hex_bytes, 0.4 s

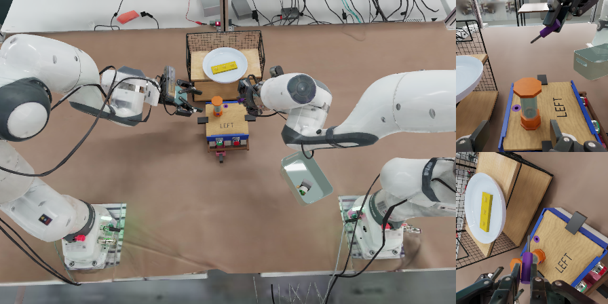R 41 800 552, -36 82 45, 45 57 -69, 14. L -111 885 603, 88 46 9, 7 5 -100, 70. Camera 1055, -1 91 40, 100 1 0

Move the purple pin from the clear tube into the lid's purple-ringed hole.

8DF7268547F06E3A90FF27FC7F75D27FB7F47FB00D
